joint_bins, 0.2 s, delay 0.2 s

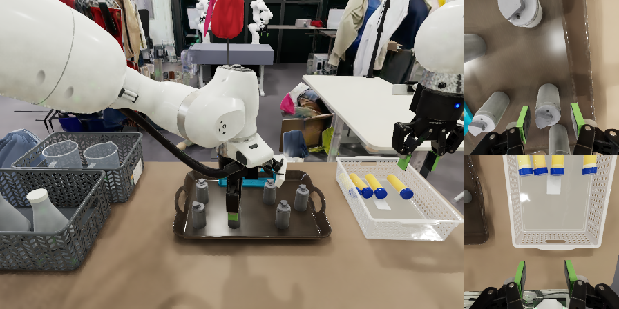R joints 8 -11 -7 -123 -1 113 4, 498 -400 208, -1 1 -100, -1 -100 -1, 54. L joints -31 25 -8 -98 5 123 56, 517 -4 63, -1 0 -100, -99 10 1, 54. Camera -17 0 532, 86 0 -51, 1 -100 0

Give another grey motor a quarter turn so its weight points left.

128 128 128 128 128 128 128 162 128 127 128 127 128 129 128 27
